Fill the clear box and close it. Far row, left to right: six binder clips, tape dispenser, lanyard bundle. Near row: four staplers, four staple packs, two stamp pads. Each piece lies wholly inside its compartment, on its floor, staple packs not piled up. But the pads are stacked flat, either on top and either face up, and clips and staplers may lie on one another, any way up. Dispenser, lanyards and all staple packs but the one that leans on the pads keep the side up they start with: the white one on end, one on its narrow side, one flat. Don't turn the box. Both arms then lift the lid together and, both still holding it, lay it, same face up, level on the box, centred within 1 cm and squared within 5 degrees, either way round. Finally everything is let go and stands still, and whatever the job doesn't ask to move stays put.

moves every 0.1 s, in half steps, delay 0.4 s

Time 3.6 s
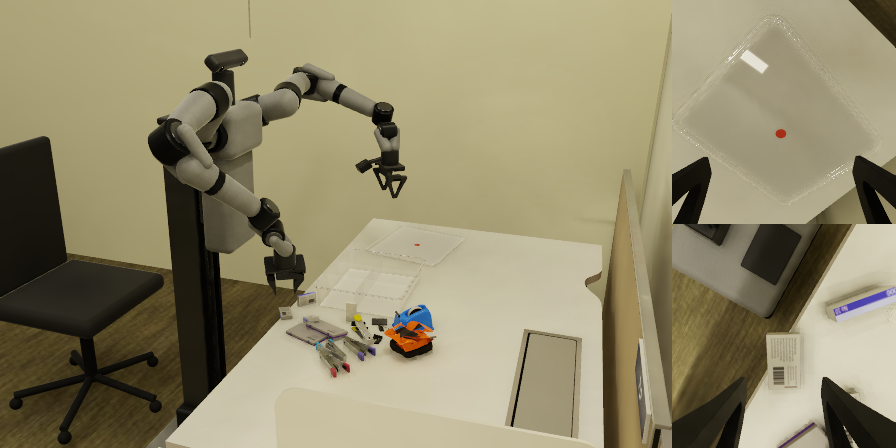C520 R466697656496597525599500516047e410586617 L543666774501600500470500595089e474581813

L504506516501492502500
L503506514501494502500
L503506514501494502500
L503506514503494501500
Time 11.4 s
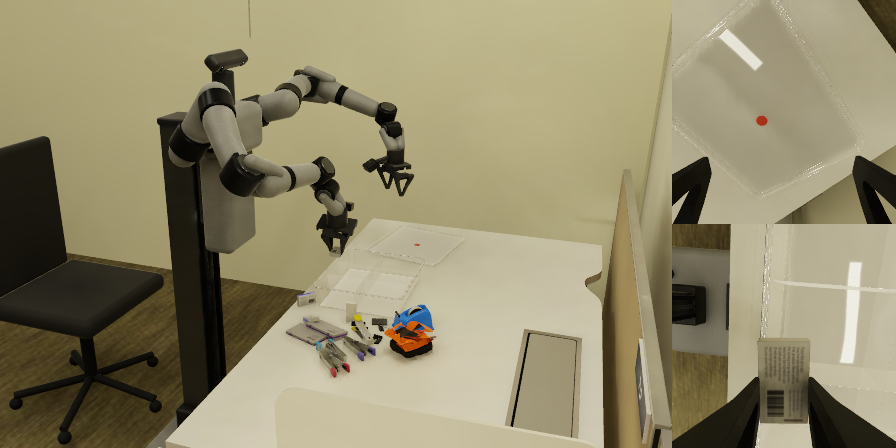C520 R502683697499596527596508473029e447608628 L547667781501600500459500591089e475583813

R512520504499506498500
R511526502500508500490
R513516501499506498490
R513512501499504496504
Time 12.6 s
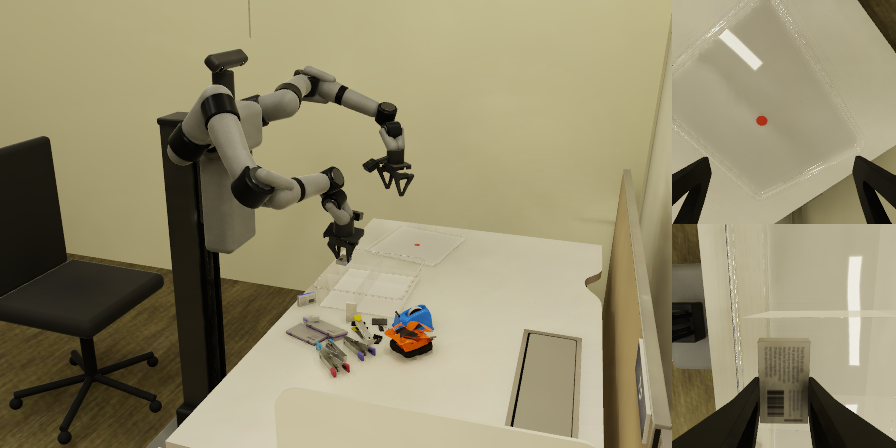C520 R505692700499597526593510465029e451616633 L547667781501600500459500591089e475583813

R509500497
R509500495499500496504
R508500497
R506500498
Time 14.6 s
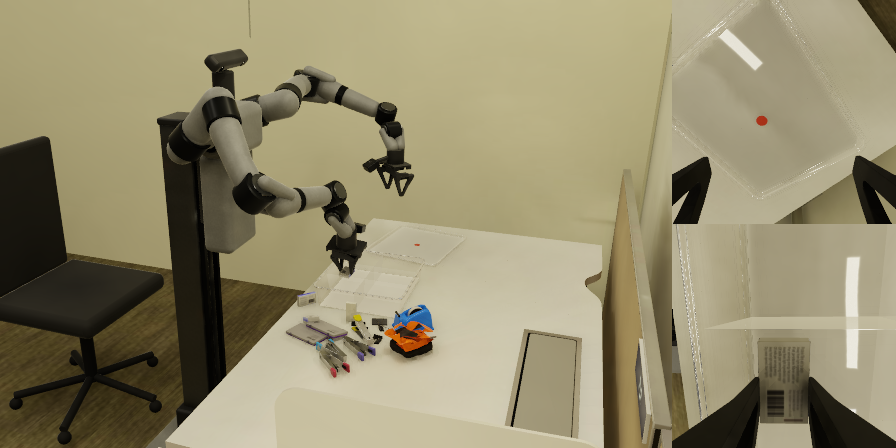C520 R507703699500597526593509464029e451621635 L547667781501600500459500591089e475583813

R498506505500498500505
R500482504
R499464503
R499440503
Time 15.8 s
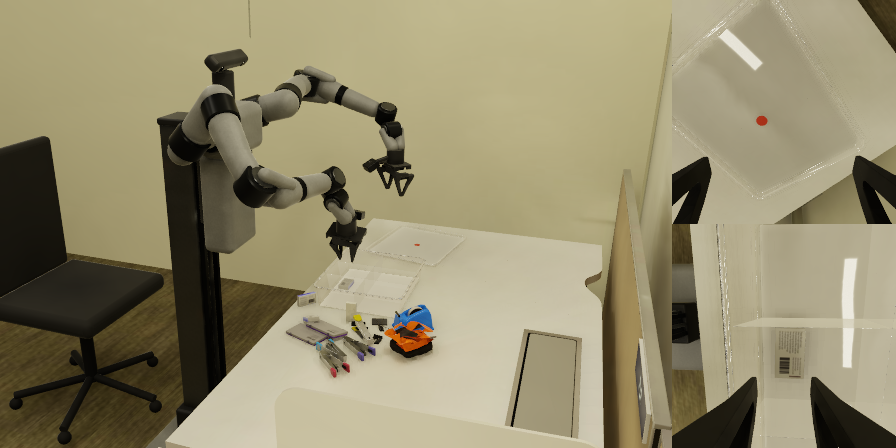C520 R507691701501597525594507466035e452615634 L547667781501600500459500591089e475583813

R497492435492498503500
R497500429492496501500
R500500425492496501500
R499500417490498502500
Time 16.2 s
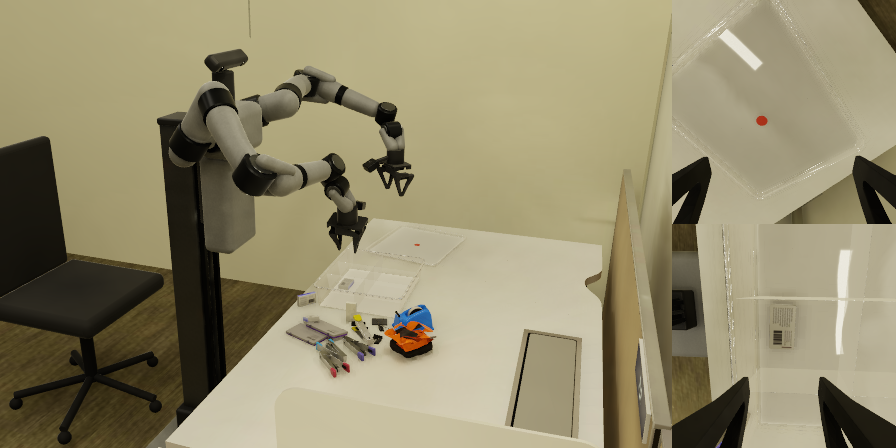C520 R508682694501598521594506467044e451606631 L547667781501600500459500591089e475583813

R501502416489498500500
R499502422492496501500
R499502422490498502500
R500500419490498502500
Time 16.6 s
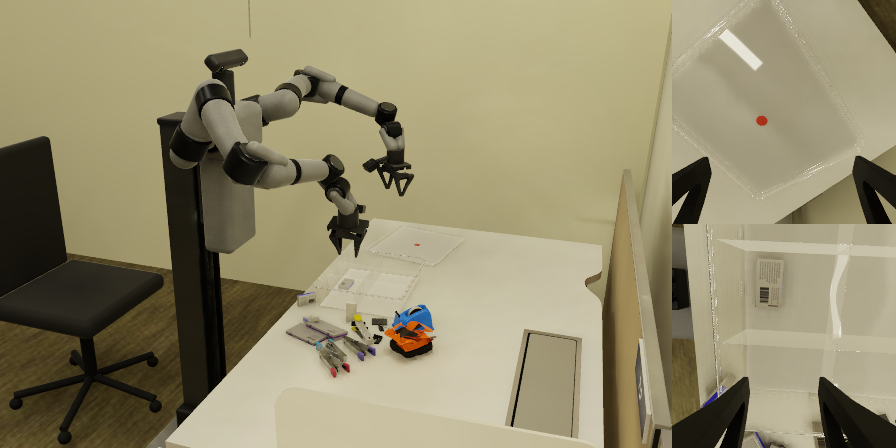C520 R508682682501599516595504470044e447600627 L547667781501600500459500591089e475583813

R500500423492496501500
R499502422492498501500
R498504424490498502500
R496504455494500502500
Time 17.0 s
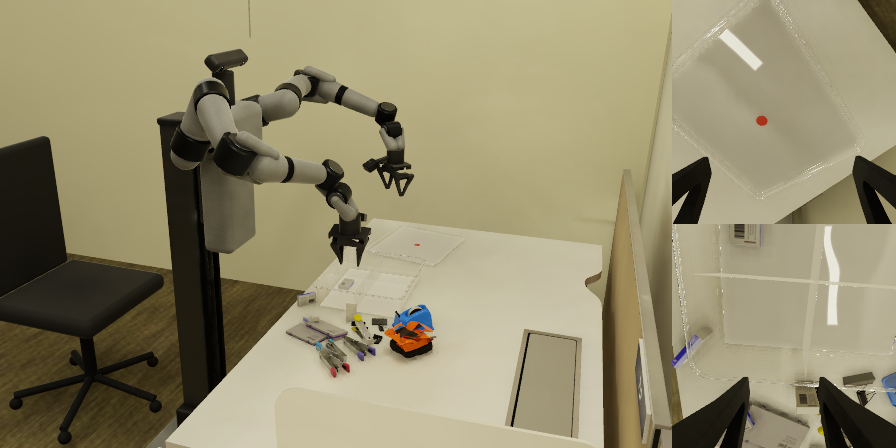C520 R509682667501599510596502473044e442594624 L547667781501600500459500591089e475583813

R497510469496500501500
R498518471496498501500
R497518475
R491526488
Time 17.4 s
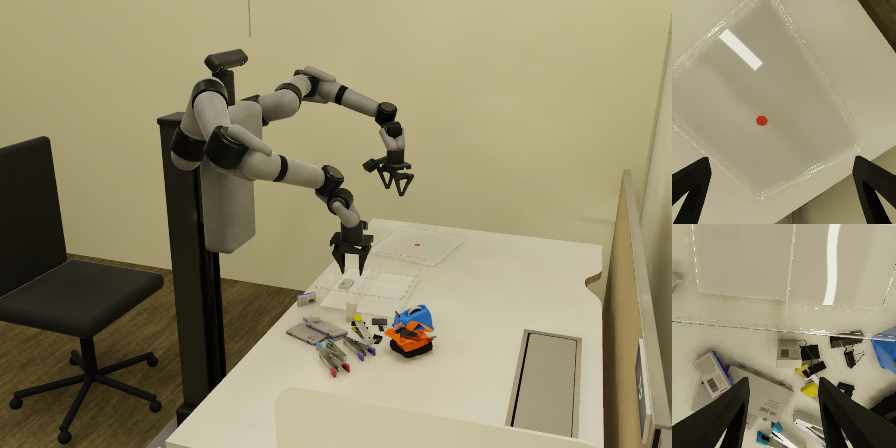C520 R510682653501600504597500475044e439590623 L547667781501600500459500591089e475583813

R492528495499498503500
R493530494
R497524497
R501518504
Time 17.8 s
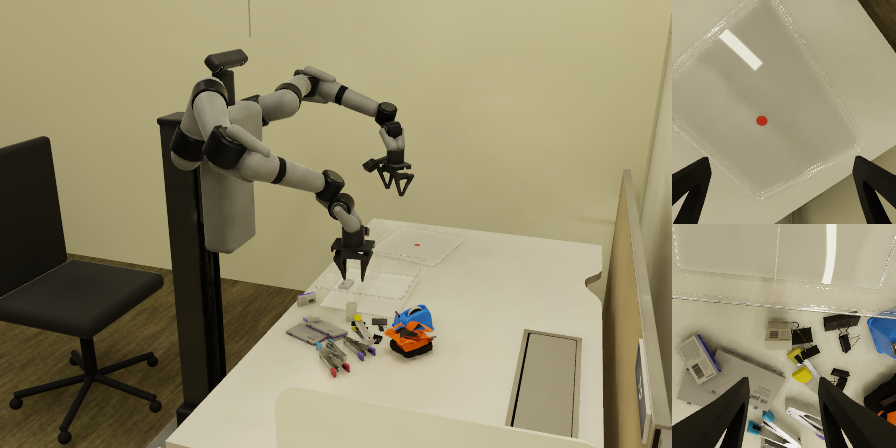C520 R510685648501600502597499476044e438591622 L547667781501600500459500591089e475583813

R499516503
R499516503
R499516503
R499514503
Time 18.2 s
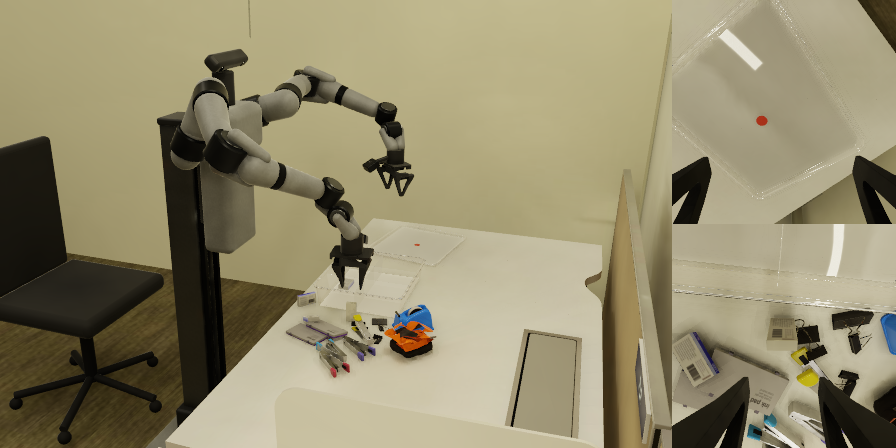C520 R510689646500600501597500476044e438593622 L547667781501600500459500591089e475583813

R499514503
R499512503
R500508504
R500504504
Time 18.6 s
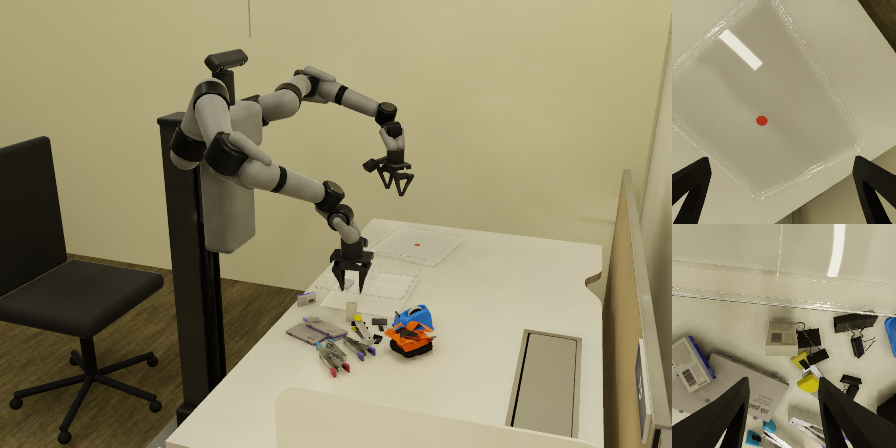C520 R509691646500600501597500476044e439594622 L547667781501600500459500591089e475583813

R501504502
hold
hold
R499502503
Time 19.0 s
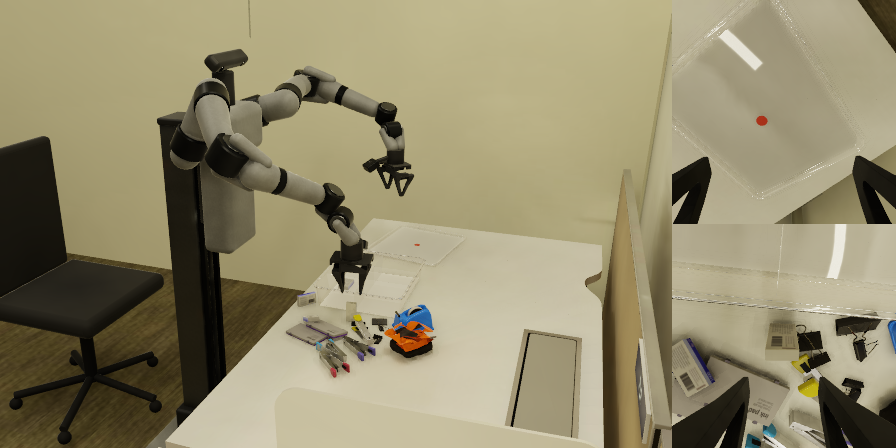C520 R509692646500600501597500476044e439595623 L547667781501600500459500591089e475583813

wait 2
R500518504
R499536509
R497548510
R496548508
R497536503
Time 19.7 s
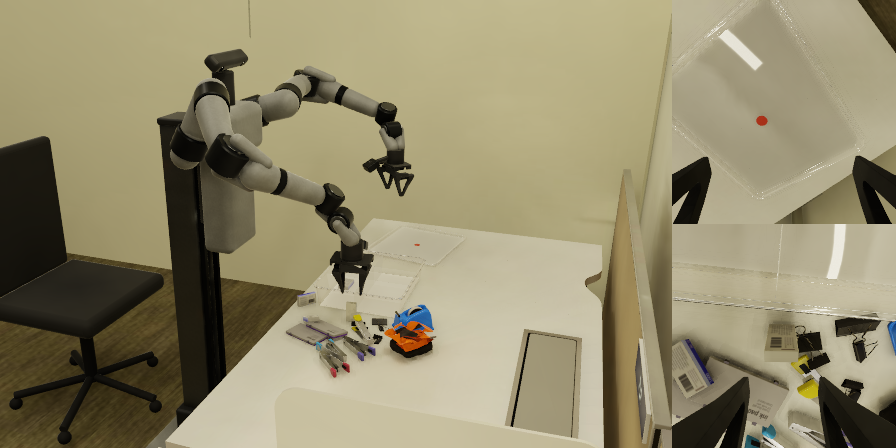C520 R510693646501600501597499476044e440596623 L547667781501600500459500591089e475583813

R499526503
R502514499
R502508499
R502502499498502501474
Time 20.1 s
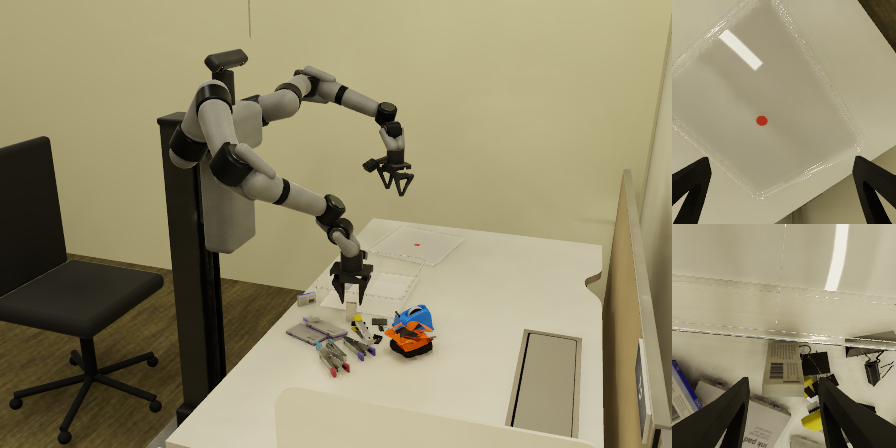C520 R509701648500600501597500476044e441601624 L547667781501600500459500591089e475583813

R502500499498502501474
R502500499500500500485
R500498496500500500493
R500500494498502501493
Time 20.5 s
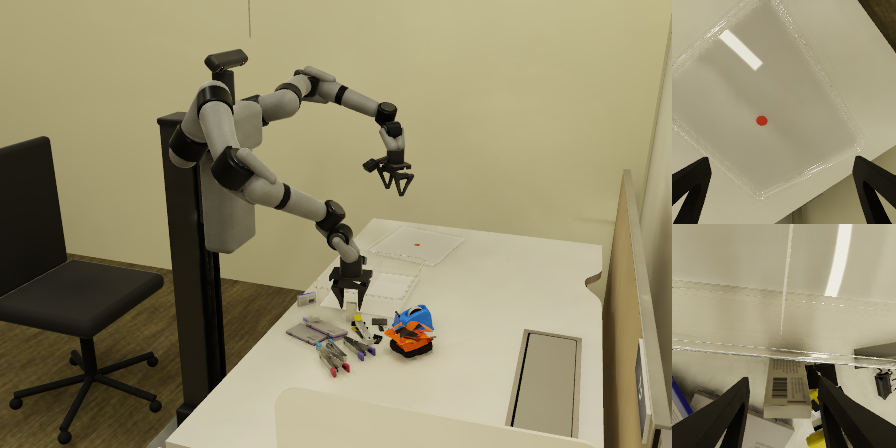C520 R509704648500600501597500476038e442603624 L547667781501600500459500591089e475583813

R501498497500502500493
R501488497
R499480498
R499462498
R498446501
R499432503
R498424501
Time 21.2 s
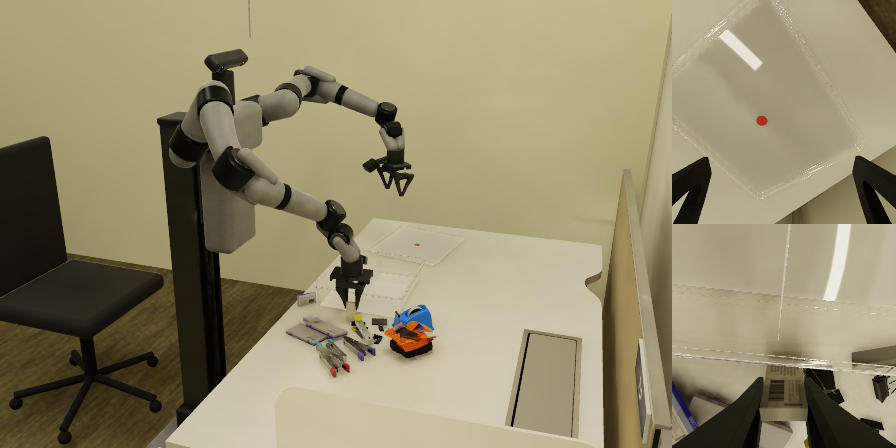C520 R510704648500600501597500476025e442602624 L547667781501600500459500591089e475583813

R497428499
R497436499
R496464500
R497486503
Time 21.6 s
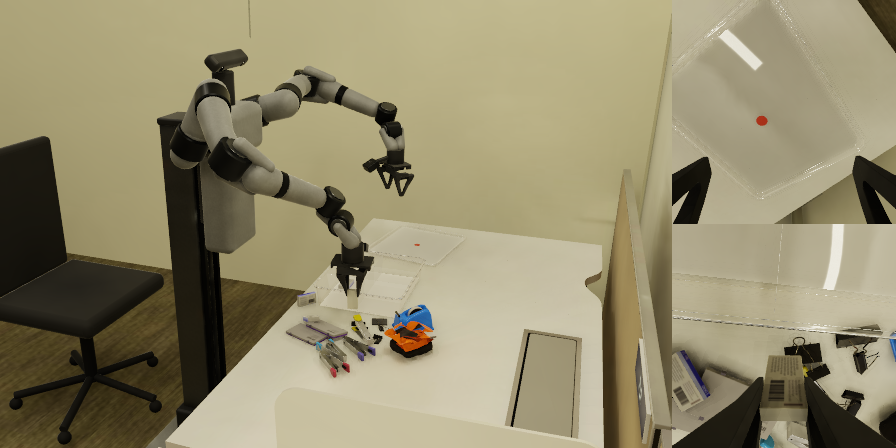C520 R510693648501600501597499476025e440596623 L547667781501600500459500591089e475583813

R495498504
R495500504
R494500507
R496500506
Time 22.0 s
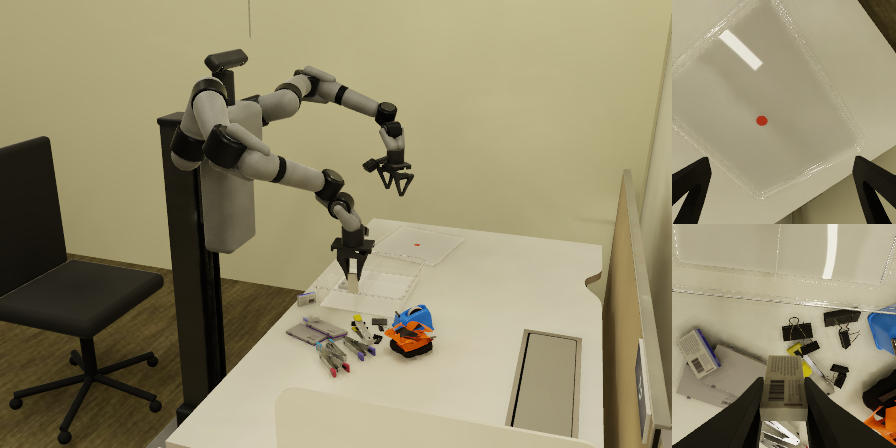C520 R510683647501600500597499476025e438589622 L547667781501600500459500591089e475583813

R495500504
hold
hold
hold
hold
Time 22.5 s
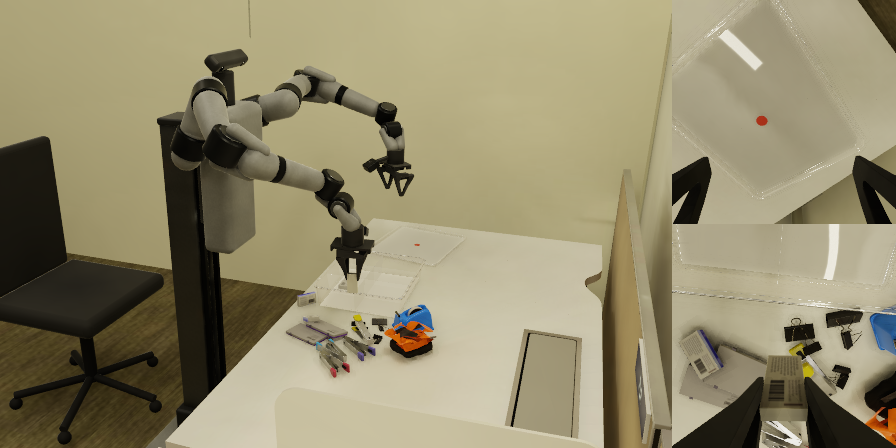C520 R510683648501600500597499476025e438589622 L547667781501600500459500591089e475583813

R503488520
R504478541500502500490
R509472559500502500490
R515470569499502498504
R515476571
R517480570501502497500
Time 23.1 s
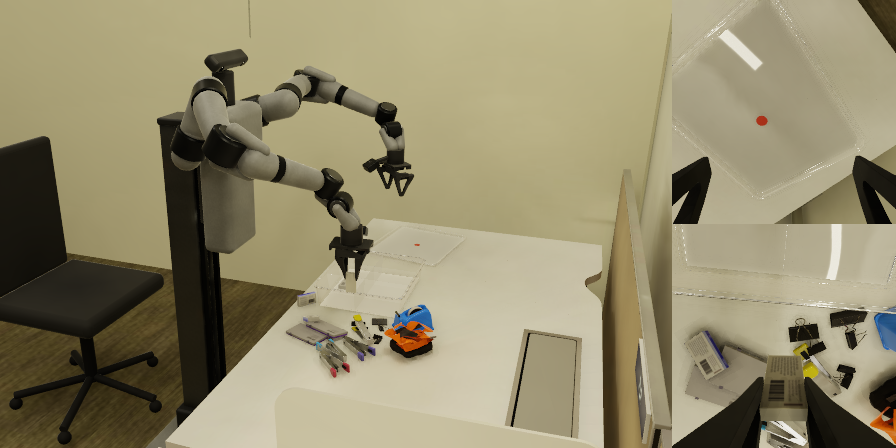C520 R509683649500600500597500474025e438589623 L547667781501600500459500591089e475583813

R518486572501502497490
R518492572
R515498575501502497504
R515498575
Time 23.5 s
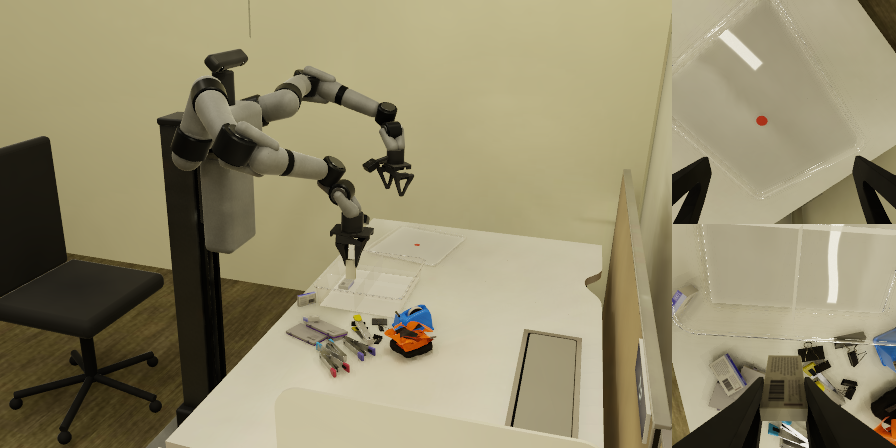C520 R510678663498600500596502471025e445590626 L547667781501600500459500591089e475583813

R516500573500502496500
R517502568500502496490
R511502541
R510510528499502498504
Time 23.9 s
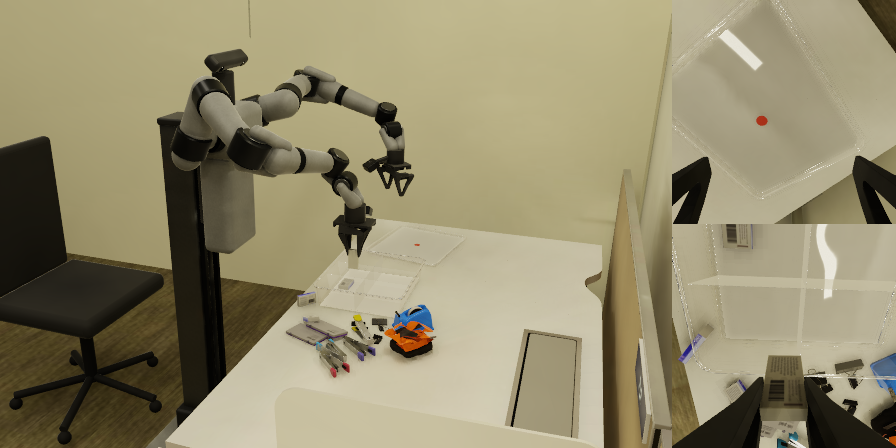C520 R512677674498600500595502469025e451593630 L547667781501600500459500591089e475583813

R512516526
R509514520
R509514518501500497490
R510520505
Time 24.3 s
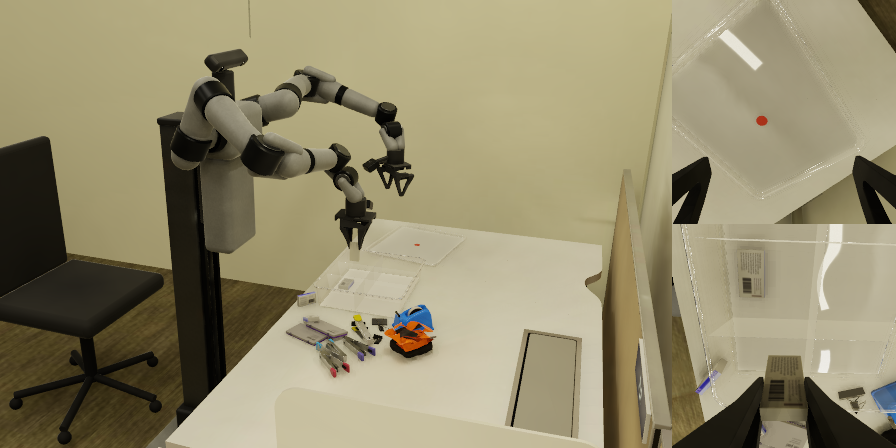C520 R513678685499600501595501468025e457598636 L547667781501600500459500591089e475583813

R509524501499502498504
R508514504
R510510503
R511510500498500494490e507494506
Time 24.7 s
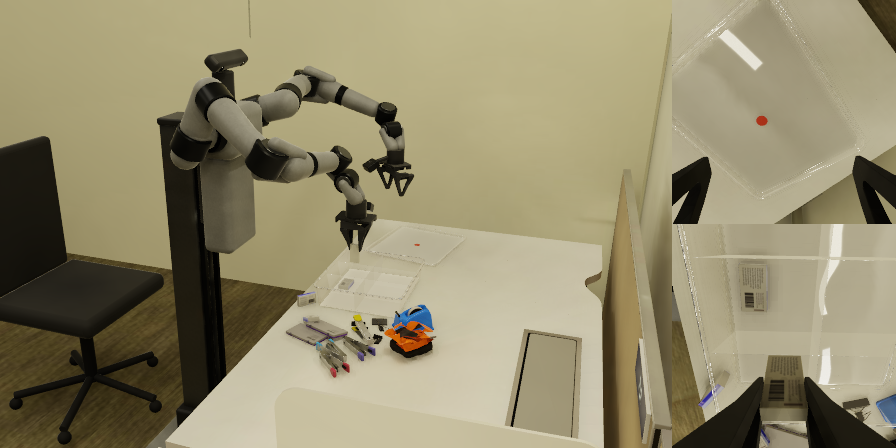C520 R513681689498600501594502467025e459601638 L547667781501600500459500591089e475583813

R512510498e507494508
R506510500499498498504
R511508502
R509510501
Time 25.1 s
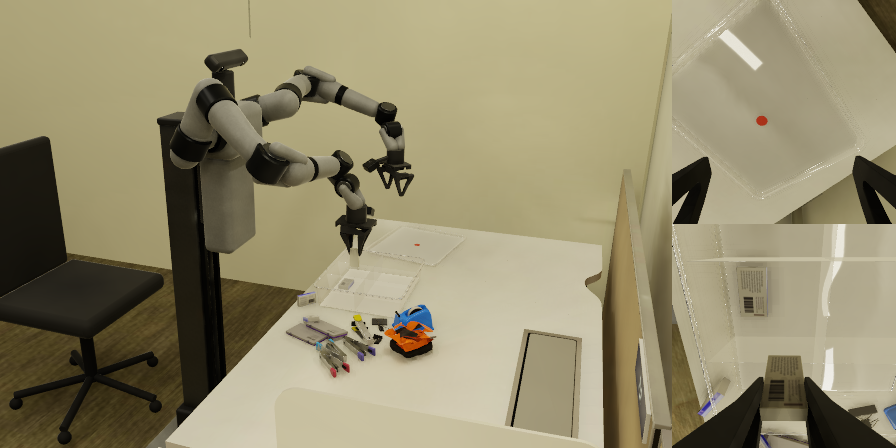C520 R513684689498600501594502465025e460603638 L547667781501600500459500591089e475583813

R507508502499498496490
R507504502
R508502499499498496504
R508500499
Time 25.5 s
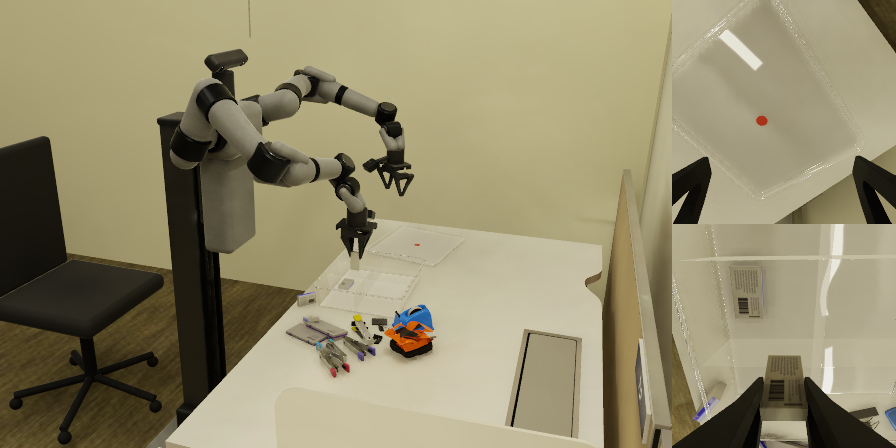C520 R513686689498600501594502465025e460603639 L547667781501600500459500591089e475583813

R508500499
R508500499499498496490
R506500500
R504500500499500498504
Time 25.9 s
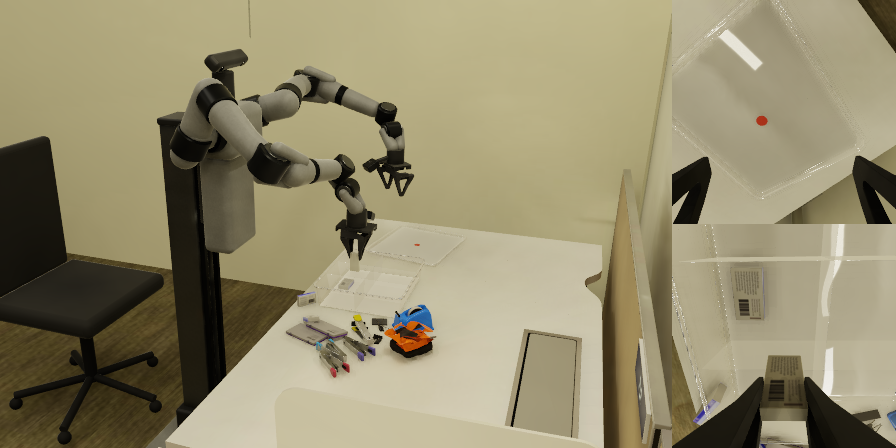C520 R513687689498600501594502465025e460604639 L547667781501600500459500591089e475583813

hold
hold
R502500499500500500490
hold
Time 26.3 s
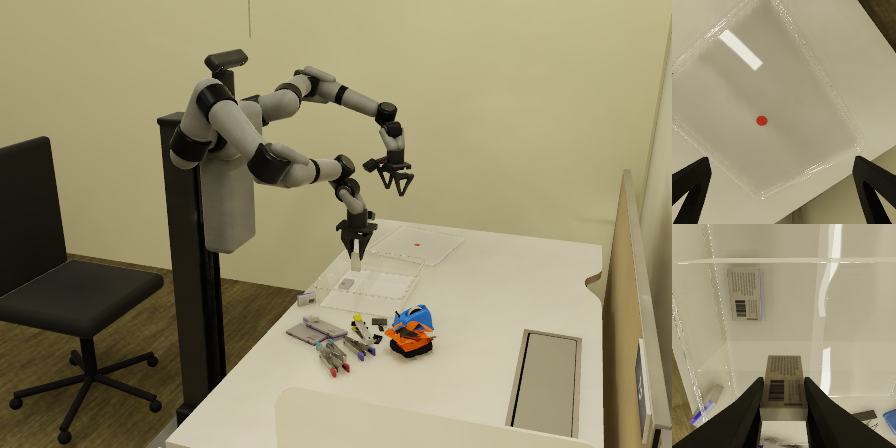C520 R514687689499600501594501465025e460604639 L547667781501600500459500591089e475583813

R500500500500500500504
hold
hold
R500516500500500500490
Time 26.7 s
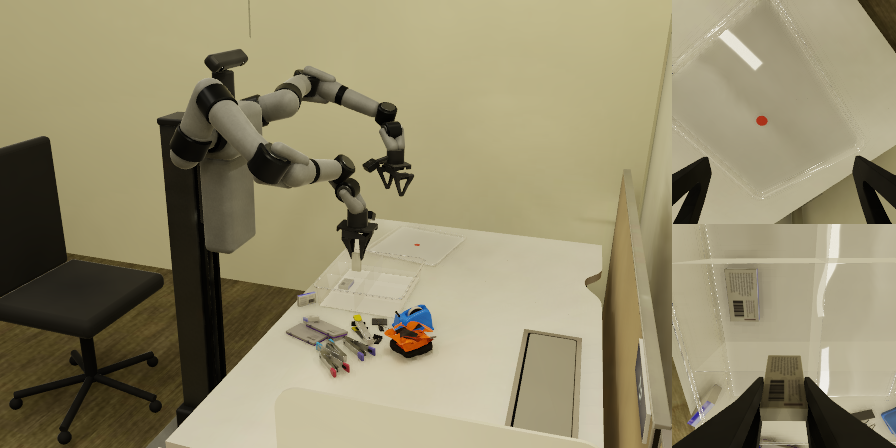C520 R514687689500600500594500465025e460604639 L547667781501600500459500591089e475583813

R500534500
R498548501500500500504
R496548501
R499540503
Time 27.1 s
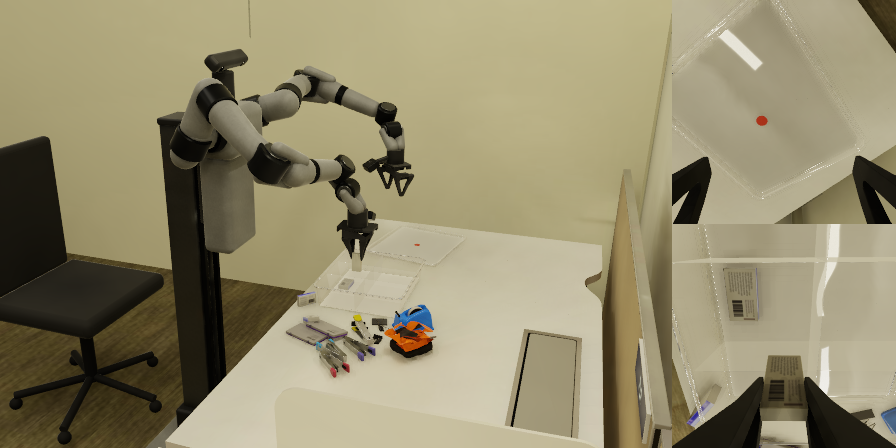C520 R514687689500600500594500465025e460604640 L547667781501600500459500591089e475583813

R500532500500500500490
R500526500
R500522500500500500504
R498518501
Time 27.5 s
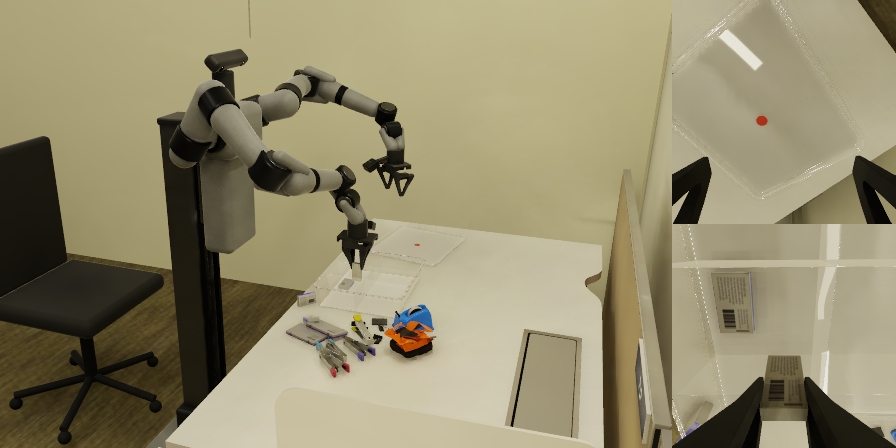C520 R514695689500600500594500465025e460609641 L547667781501600500459500591089e475583813

R498512501
R500512500500500500490
R500512500
R500512500500500500504
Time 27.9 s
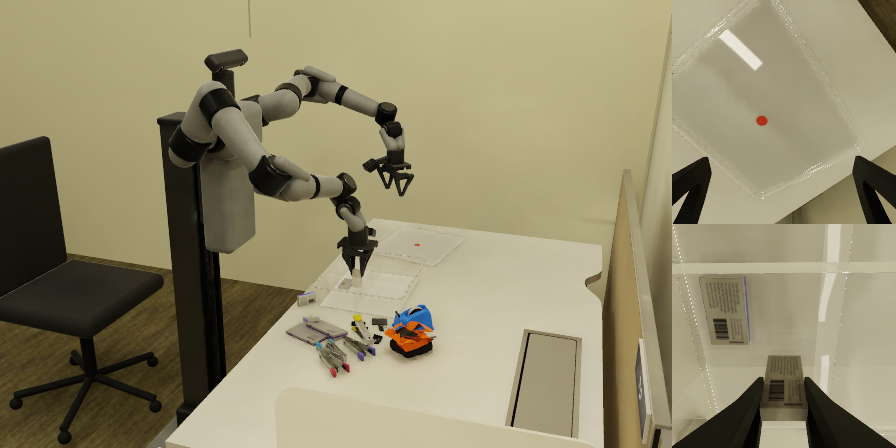C520 R515700689500600500594500465025e460612642 L547667781501600500459500591089e475583813

R500510500
R499508498
R497508499500500500490
R500506500
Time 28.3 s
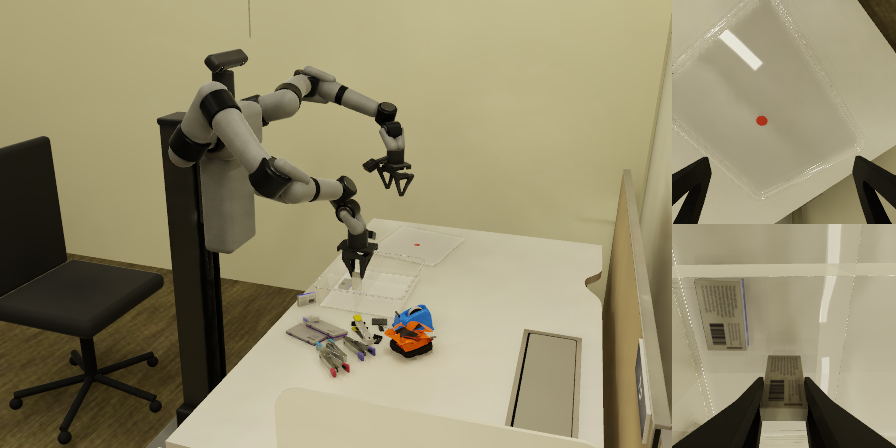C520 R514702689500600501594500465025e460613642 L547667781501600500459500591089e475583813

R499504498500500500504e503494503
hold
hold
R500498500500500500490
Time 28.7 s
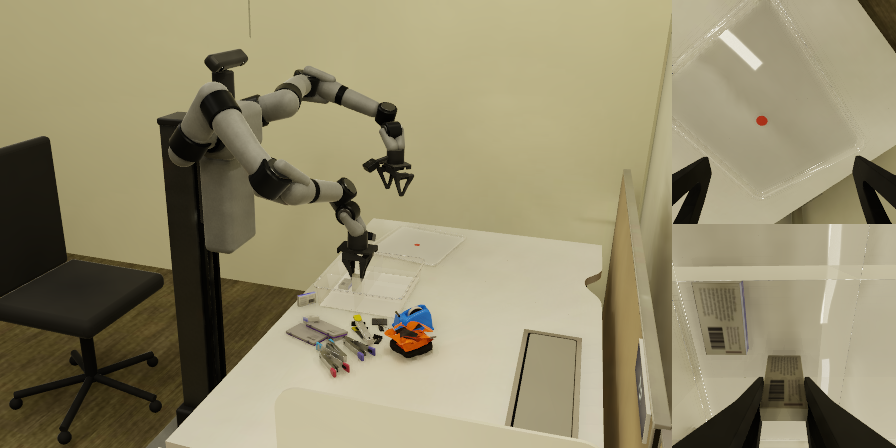C520 R514703689500600501594501465025e460614642 L547667781501600500459500591089e475583813

hold
R500500500500500500514
R500500500500500500514
R498500501500500500511
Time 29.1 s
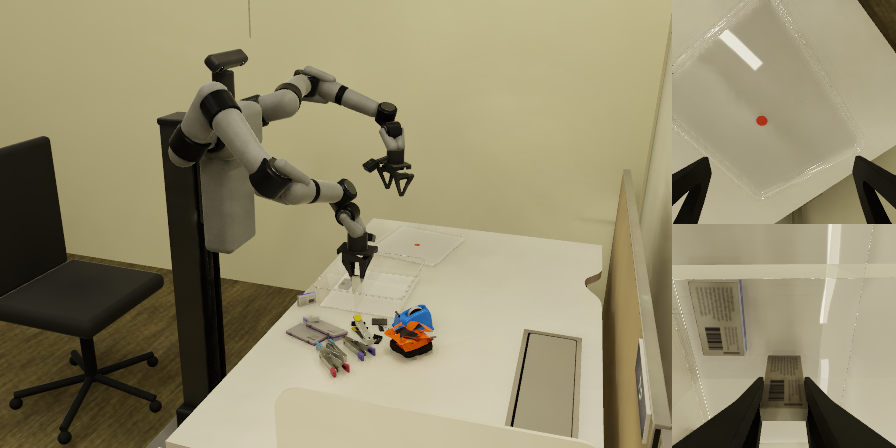C520 R514704689500600500594500465025e461614642 L547667781501600500459500591089e475583813

hold
hold
hold
hold
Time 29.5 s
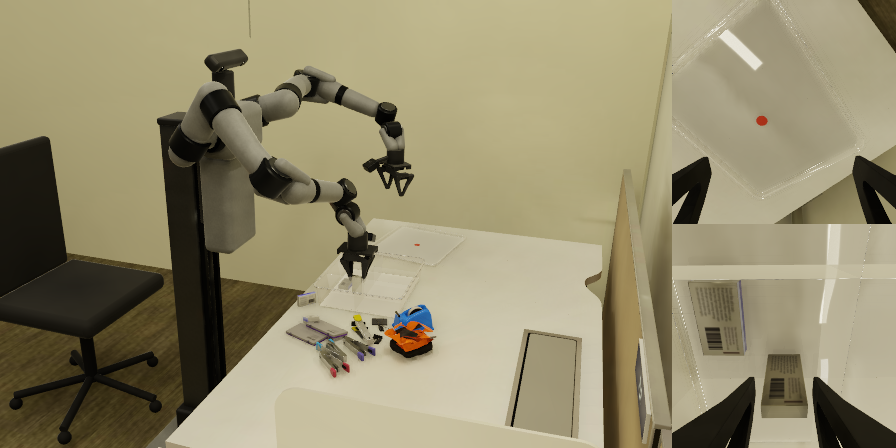C520 R515703689500600500594500465037e461613642 L547667781501600500459500591089e475583813

R500482500
R500464500
R501448502
R499448496
R500456494501486502500
R500462494503470501500
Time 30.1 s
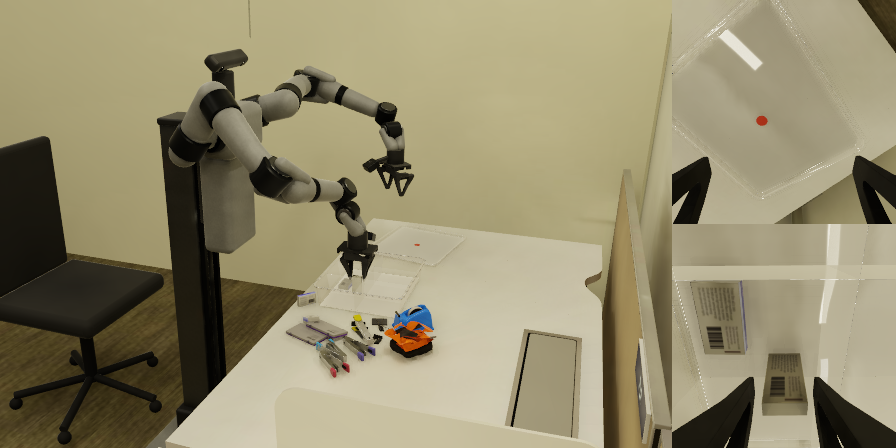C520 R515702689501600501594500466037e461612642 L547667781501600500459500591089e475583813

R495470491502462499492
R493472488499464498492
R488474485499462498495
R484476487501462497500
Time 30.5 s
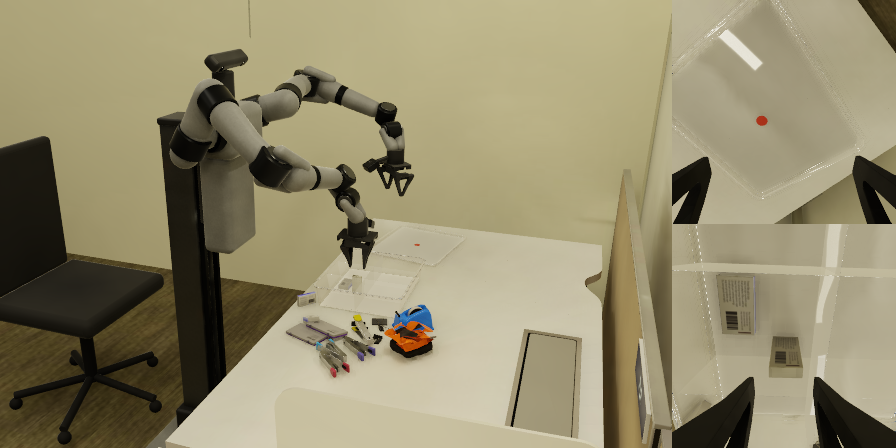C520 R514693690500600502596501472037e461605640 L547667781501600500459500591089e475583813

R480484482501462497500
R479488478499462496500
R475494479499462498500
R476494481499462498500
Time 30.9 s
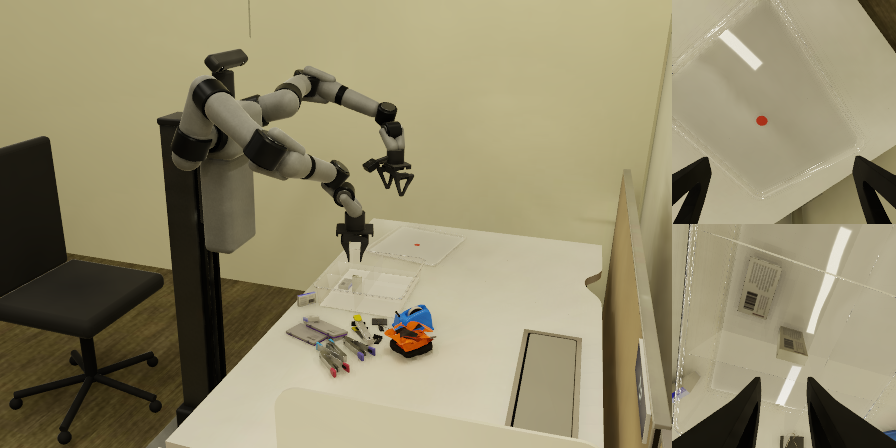C520 R512687689500600504600499503029e457593637 L547667781501600500459500591089e475583813

R475496479499462498500
R473498480499462498500
R476498481501462497500
R476498481500462496500
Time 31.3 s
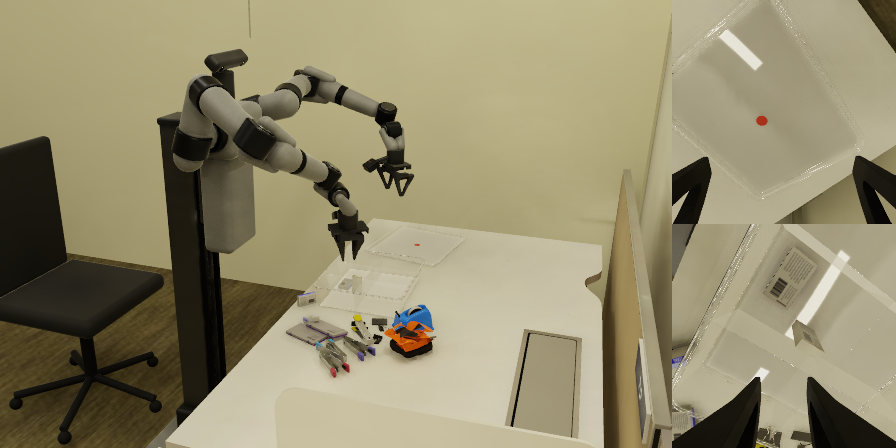C520 R507686686502600505595497530029e452587633 L547667781501600500459500591089e475583813

R476498481500462496500
R477498483500462496500
R479496484500462494500
R480498482500462494500
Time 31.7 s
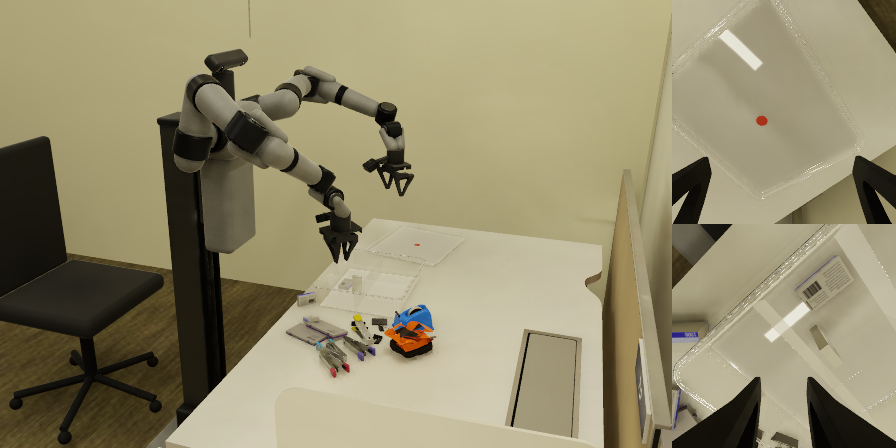C520 R502686684501600507585495552029e448583631 L547667781501600500459500591089e475583813

R480498480500462494500
R478498480500462496500
R479500478498464494500
R482500479498464494500
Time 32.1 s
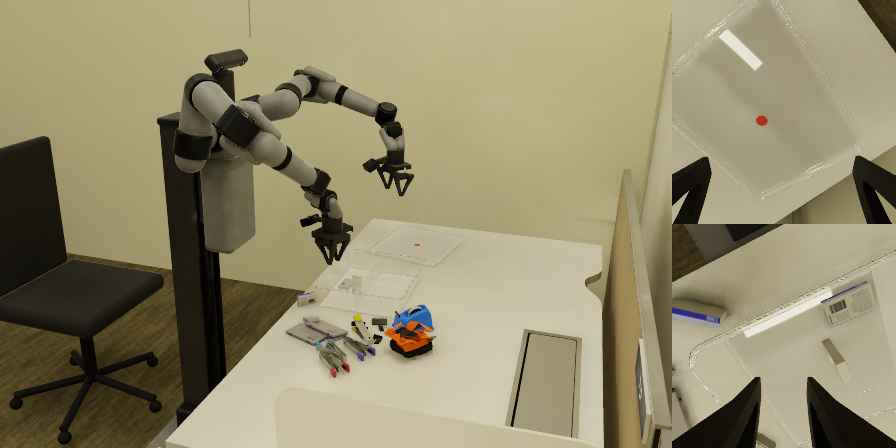C520 R496686682502600509565492575029e444579630 L547667781501600500459500591089e475583813

R479500482500462494500
R480498482500462494500e485494493
R479500478498462494500
R478500480500462494500
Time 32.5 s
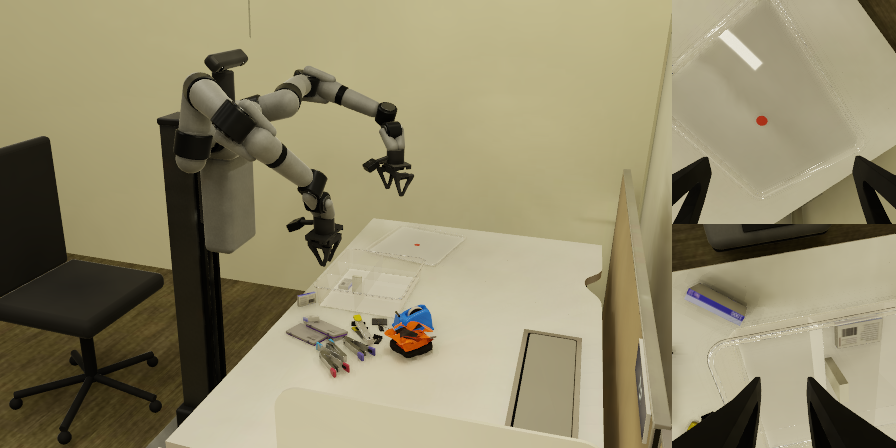C520 R491686679503599511542489590029e442577629 L547667781501600500459500591089e475583813

R478500487500462494500
R475500484500462494500
R476500486500462494500
R477502485500462494500
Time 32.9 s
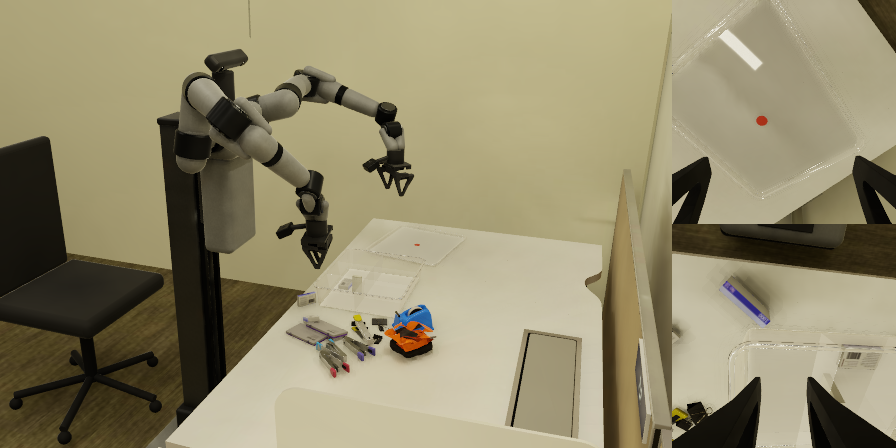C520 R487686676504599512519488597029e440575629 L547667781501600500459500591089e475583813

R478506487500462494500
R479510489500460494500
R479516491500460494500
R485520493500462494500
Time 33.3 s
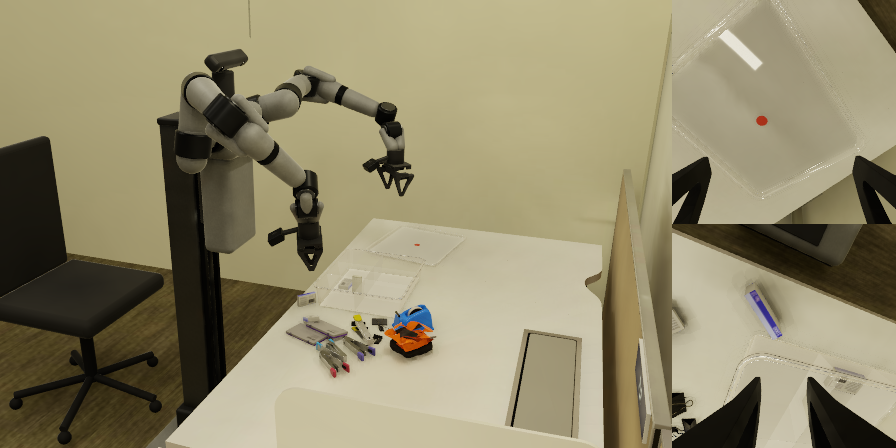C520 R482686674504599513492487599029e438574629 L547667781501600500459500591089e475583813

R490524497500466494500
R496524501500472496500
R500520504501480497500
R504516500500492496500
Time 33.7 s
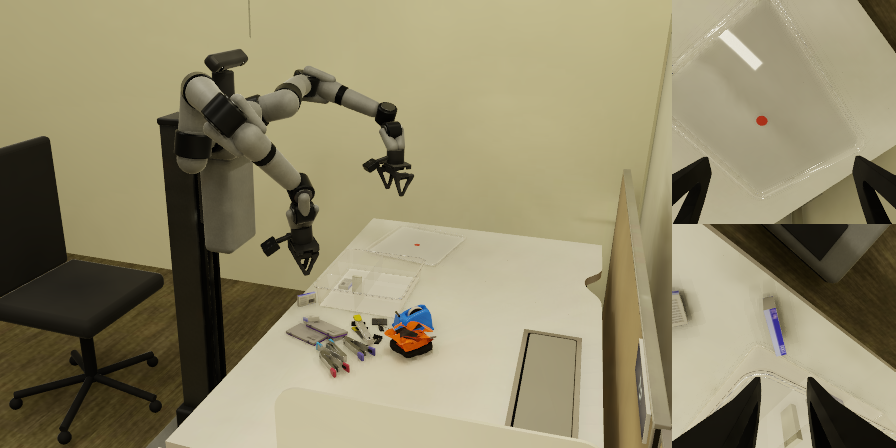C520 R478689670505599515463488592029e438574629 L547667781501600500459500591089e475583813

R503514501e499518492
R500514500e498520490
R504514499
R507512495
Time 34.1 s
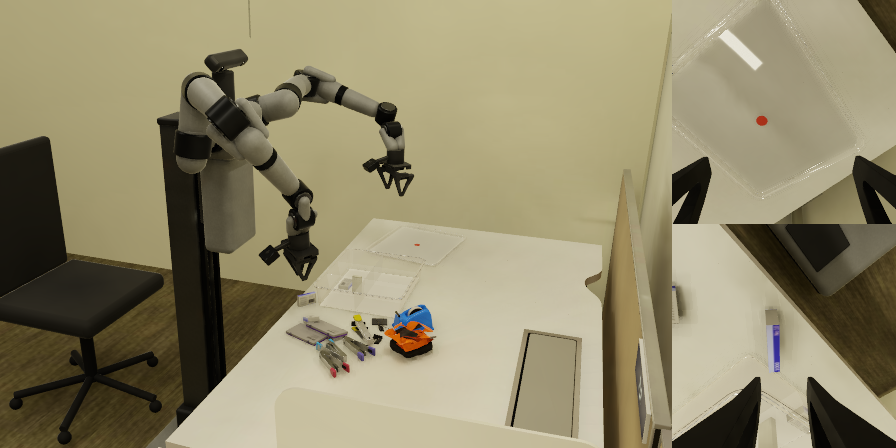C520 R477692671504599516450488586029e439575629 L547667781501600500459500591089e475583813

R508512497
R509508495
R508504497
R508502499
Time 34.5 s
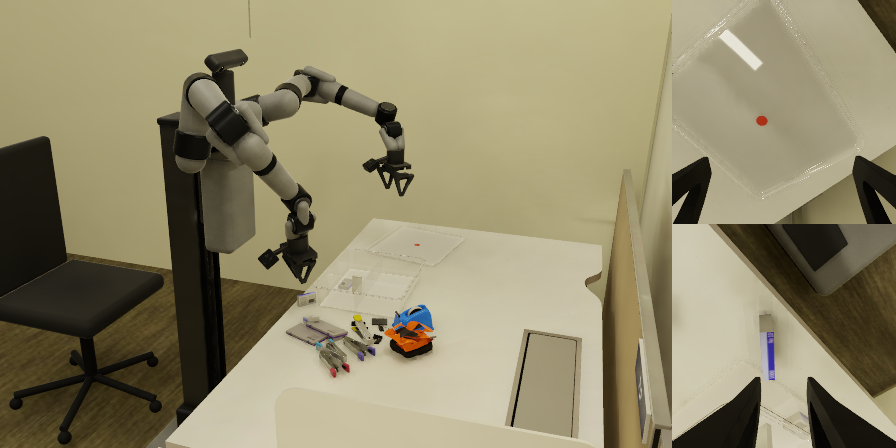C520 R475695672504598517450487586029e439578628 L547667781501600500459500591089e475583813

R508502499
R508502499
R508500499
R506500498
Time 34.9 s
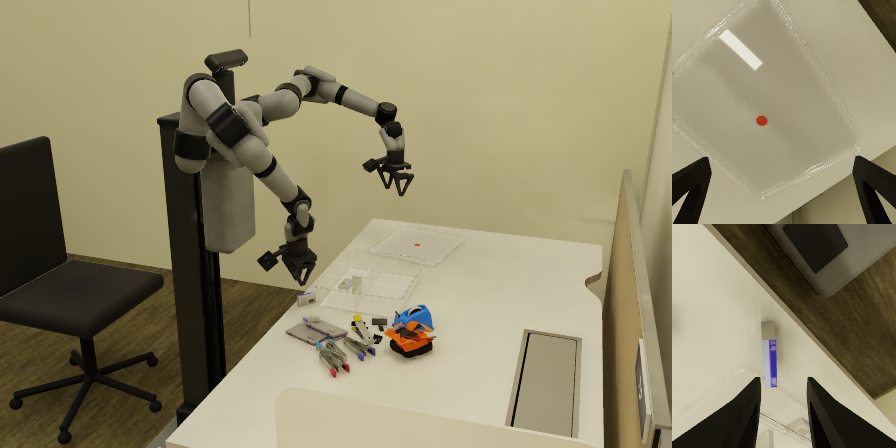C520 R475696671504598517451487586029e439579628 L547667781501600500459500591089e475583813

hold
hold
hold
R503516497
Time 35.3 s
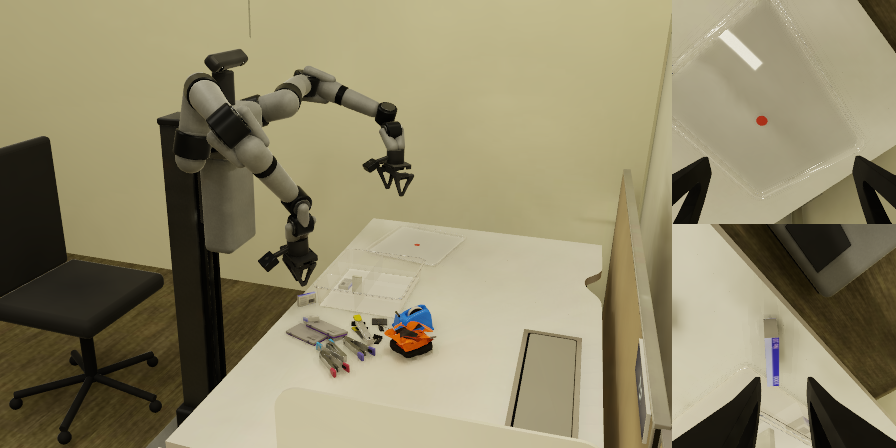C520 R476696671505599516450488586029e440579628 L547667781501600500459500591089e475583813

R504532494
R501542497
R499542503501498502500
R497532503
R497522503
